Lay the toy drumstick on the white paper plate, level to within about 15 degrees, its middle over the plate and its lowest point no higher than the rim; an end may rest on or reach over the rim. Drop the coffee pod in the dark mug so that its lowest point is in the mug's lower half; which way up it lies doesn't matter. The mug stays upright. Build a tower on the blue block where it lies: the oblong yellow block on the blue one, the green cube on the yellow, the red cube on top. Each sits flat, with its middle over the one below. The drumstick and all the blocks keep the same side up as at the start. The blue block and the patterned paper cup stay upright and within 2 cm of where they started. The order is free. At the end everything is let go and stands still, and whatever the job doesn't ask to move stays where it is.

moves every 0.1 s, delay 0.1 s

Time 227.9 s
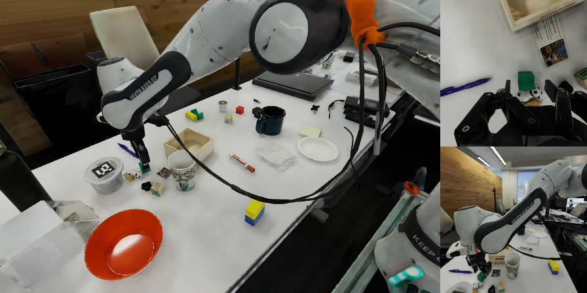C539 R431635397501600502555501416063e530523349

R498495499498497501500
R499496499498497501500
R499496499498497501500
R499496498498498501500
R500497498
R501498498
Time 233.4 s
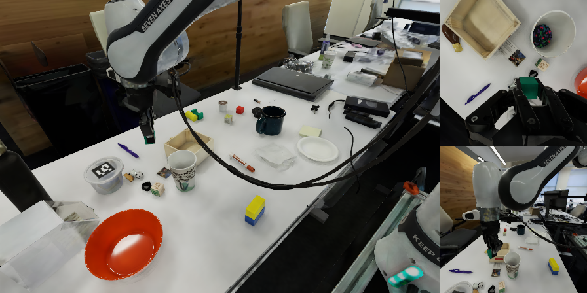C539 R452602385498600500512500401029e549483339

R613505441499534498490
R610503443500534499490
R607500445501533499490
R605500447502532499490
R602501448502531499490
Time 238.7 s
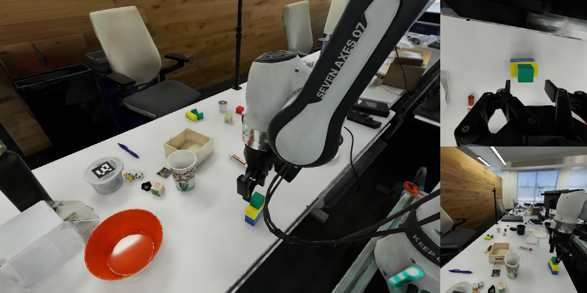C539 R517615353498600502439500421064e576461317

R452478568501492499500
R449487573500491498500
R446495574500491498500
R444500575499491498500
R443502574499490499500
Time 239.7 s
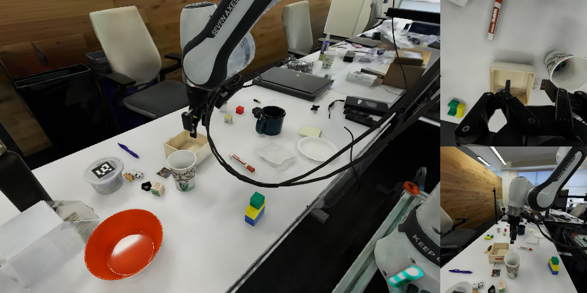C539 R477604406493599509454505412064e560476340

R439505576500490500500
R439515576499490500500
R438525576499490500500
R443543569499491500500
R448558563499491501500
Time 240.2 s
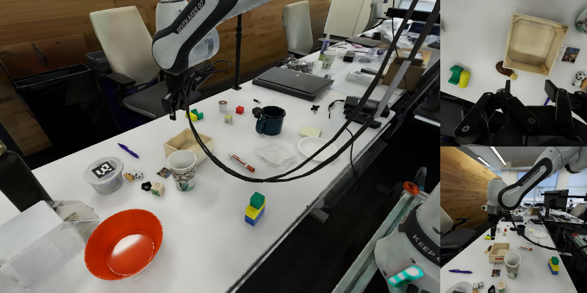C539 R457607432491599511462507408064e548498353

R460566547499492501500
R468566534499493502500
R479554522500495501500
R487544513499496501500
R494528506
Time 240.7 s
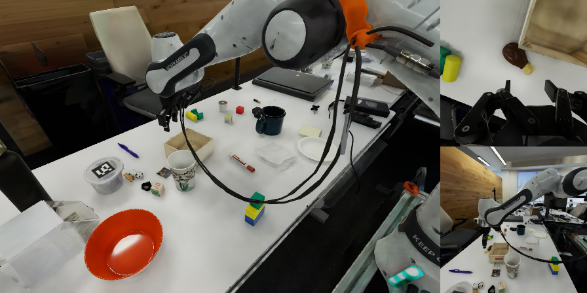C539 R448630443490599510467507406064e540525361

R500517502
R502507501
hold
R501497501
R501497501
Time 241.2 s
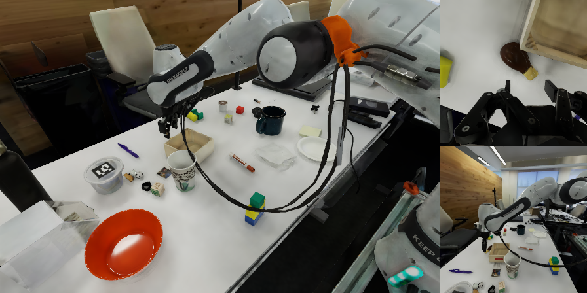C539 R447636444489599510468507406064e539533362

R502498500
R502499500
R503500499
R502500499
hold
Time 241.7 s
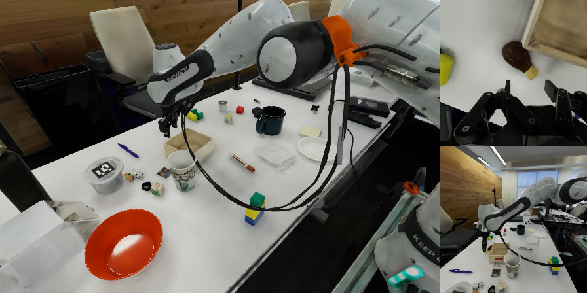C539 R447636444490599510470507405064e539533362

hold
R499500498
R498500498
R498501498
hold
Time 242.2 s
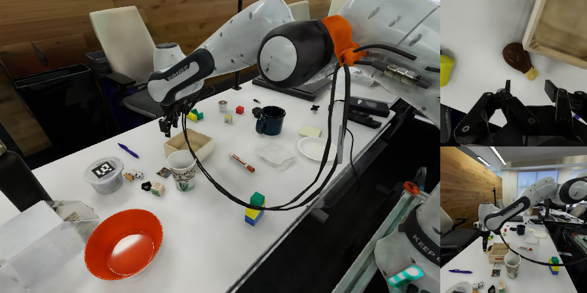C539 R447636444490599509470506405064e539533362

hold
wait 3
R500506501
R500513501
R500519501
R500523502
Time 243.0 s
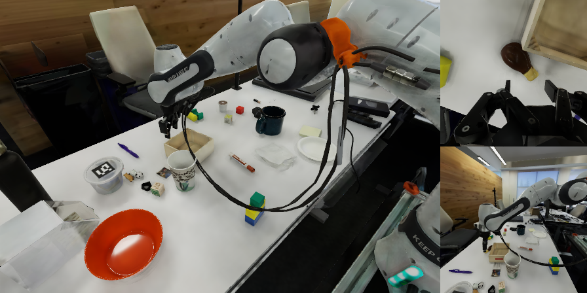C539 R447638443489599509470505405064e539535362

R499521502
R498518501
R498512501
R498508500
R499507499
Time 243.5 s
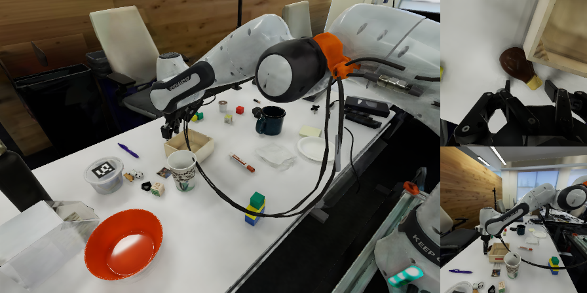C539 R448643444489599508469505405064e539540362

R499507498
R499507505503502502500
R498506512504504504500
R496506516505506506500
R496506517505508506500
R496506517506509506500
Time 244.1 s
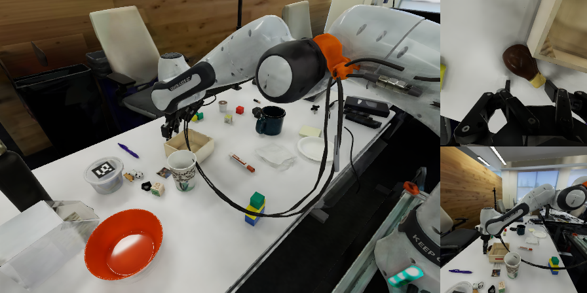C539 R447643447486598510467505406064e539541363

R496506517506509506500
R497506517506509506500
R498506517506510506500
R500506518505510506500
R501506518505510506500
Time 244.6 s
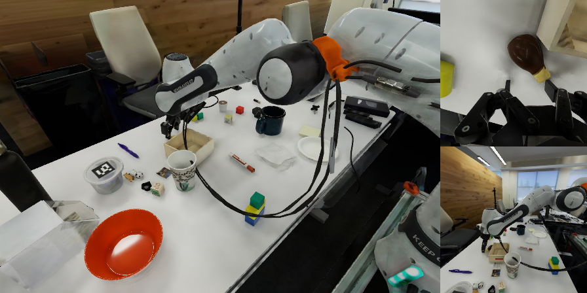C539 R446643451480597515459506409064e540542363

R503506518505509506500
R504506518505509505500
R505506517505509505500
R506506517504510505500
R505506512503508503500
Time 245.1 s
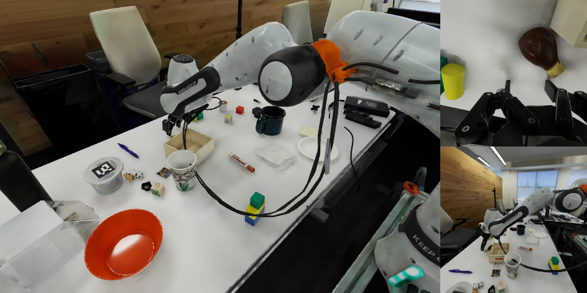C539 R446643458475594521450506414064e541544364

R505506508503505502500
R503506504503504501500
R503506503503503500500
R503506502502503500500
R503506502502503500500
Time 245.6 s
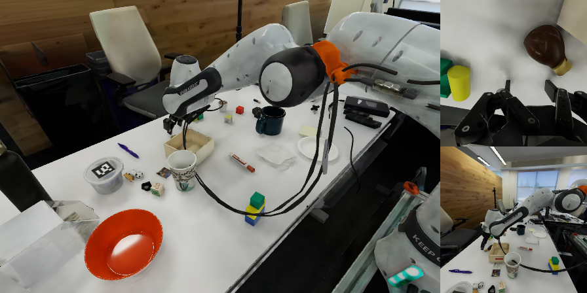C539 R447643460474594523447505415064e542544365

R503506501
R502506500
R502506500
R503497499
R503488499
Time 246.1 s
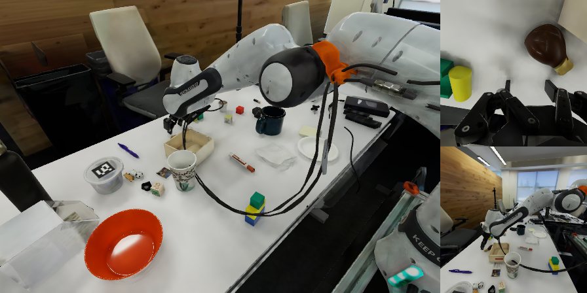C539 R447643460473593523446506416064e542544365

R507484491499500496516
R512481483496498492516
R518482471491496487513
R523485462487495482500
R524488461487494482500
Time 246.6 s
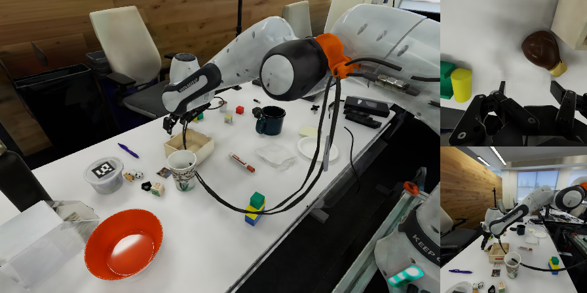C539 R450641455480597517448504415080e542540365

R523491463488493483500
R517498475493494488500
R511503486496496492500
R507507495499497495500
R505510499500497496500
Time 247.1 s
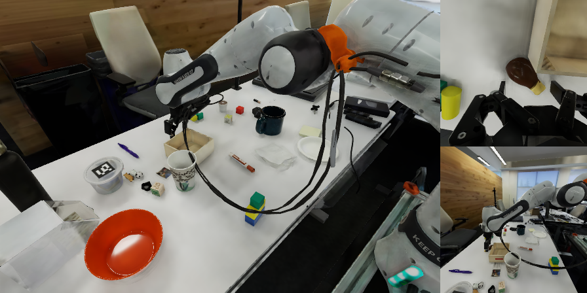C539 R454642447491599506451501413080e541537364

R503510500501497497500
R502508500501497498500
R500502501501498498500
R500501500501498498500
R499501507503499500500
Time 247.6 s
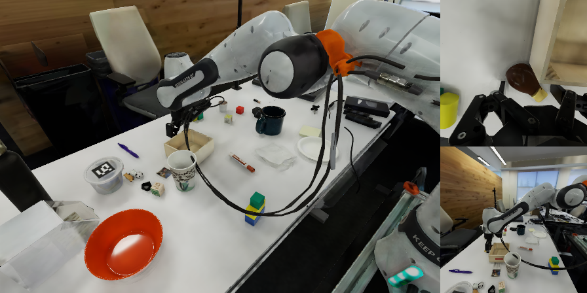C539 R455645446492600505451501413080e541539364

R497500514505500502500
R496500517506502504500
R495500518506503504500
R496501517505504504500
R497501516505504504500
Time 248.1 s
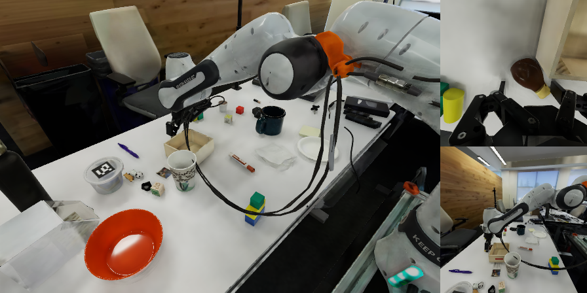C539 R454645450489599510450503413080e541540364

R497501517504505505500
R498501517504505505500
R499501517504505504500
R500501516504505504500
R501501516503506504500
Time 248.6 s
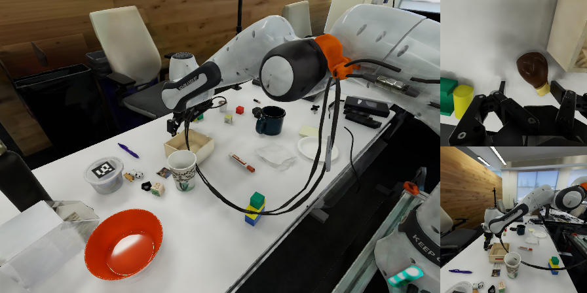C539 R454644455485598514446504416080e542541365

R502501516503506504500
R502501512503504503500
R501501509502503502500
R500501505
R499501503
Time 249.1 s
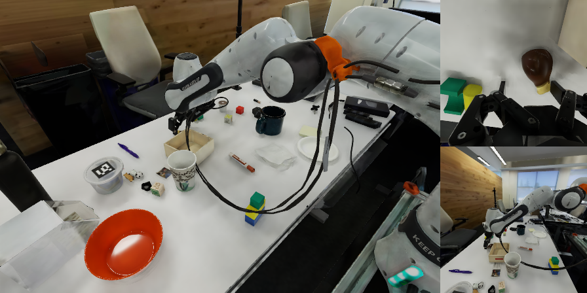C539 R455644459483597517442504419080e543542366

R499501503
R499501503
R499501503
R499501502
hold
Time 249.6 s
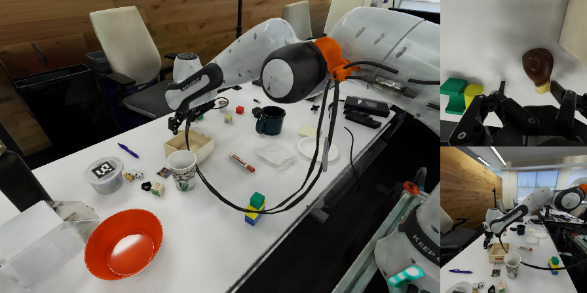C539 R455644459482597517441504419080e543542366

hold
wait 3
R502500496499498498500
R504498492497496497500
R508498486495492495500
R511497481492489492500
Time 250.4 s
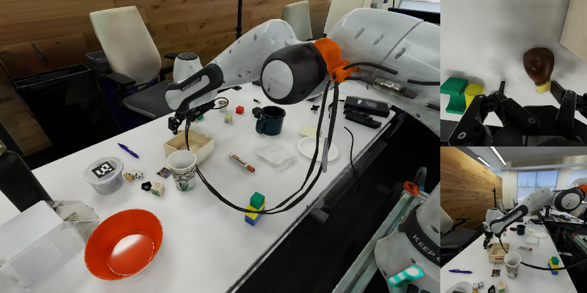C539 R454644460482597518441504419080e543543366

R514498476490487490500
R515498473489486489500
R512497476491488491481
R510497479492490493481
R508498484494492495485
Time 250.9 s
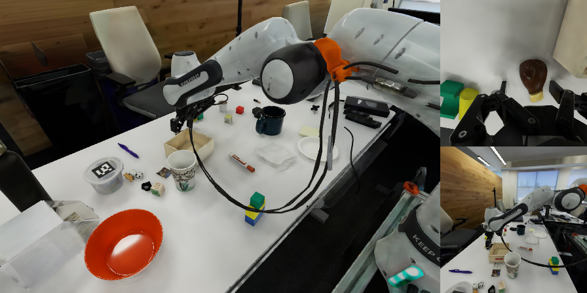C539 R457644454489599508451502413067e542543365

R510501488495494495495
R511502491496495496464
R510503492496495496464
R510503493497496496460
R511505495498496497464
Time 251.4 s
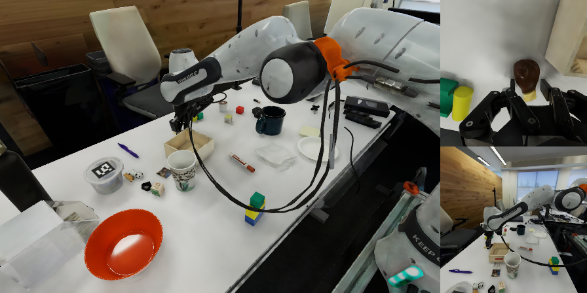C539 R457643452490599506453500412044e542542365

R500500500500500500500
R500500500500500500504
hold
hold
hold
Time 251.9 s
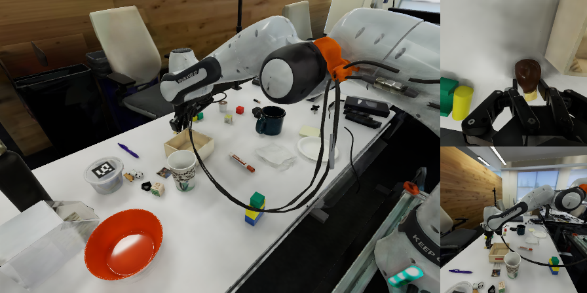C539 R457643453490599506453500412042e542542365

hold
hold
R501499498499499500511
R503499497499498499511
R507499495499496499508
R510498493498494498500
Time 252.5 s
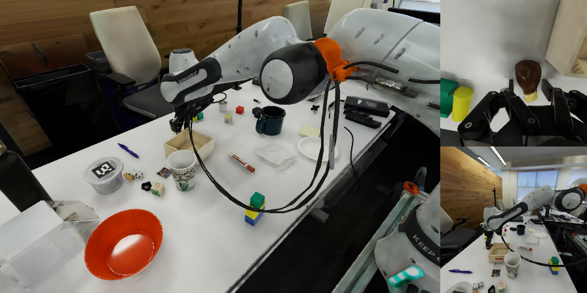C539 R457643453490599506453501412053e542542365

R510498493498494498500
R512499492498494498500
R512499492498495498500
R512499492498495498500
R512499492497496497500
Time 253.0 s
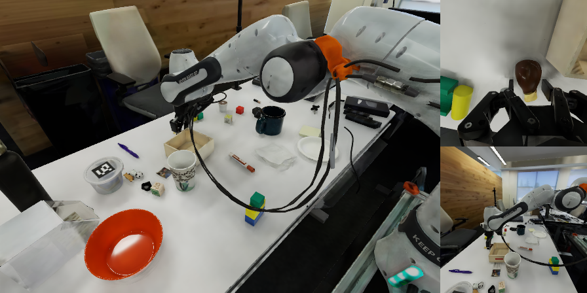C539 R457643452489599506455501411053e542542365

R511499493497496497500
R511499493497496497500
R511499493497496497500
R511499493497497497500
R509499493497498498500
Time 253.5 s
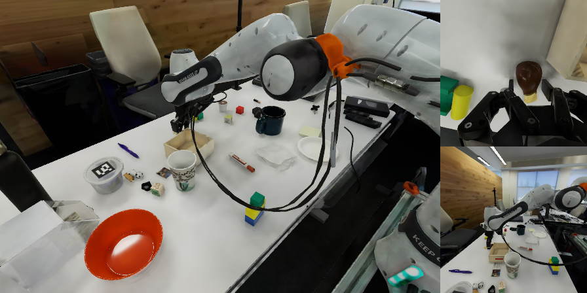C539 R458643452490599506457501410053e542541365

R506499493
R502499494
R499499496
R497499498
R497499500
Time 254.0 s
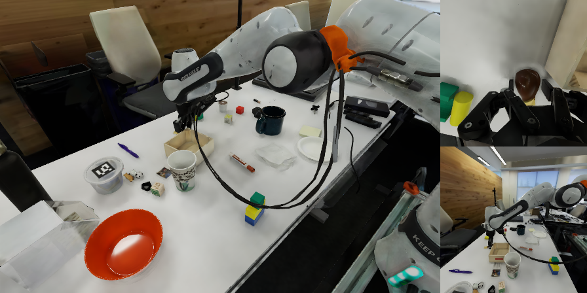C539 R460643450492600503459499409053e543538366

R497499501
R498499502
R498499502
R499499503
R499499503
R499499503
R498499503
R498499502
R498499502
R498499502
R498499502
R498500501
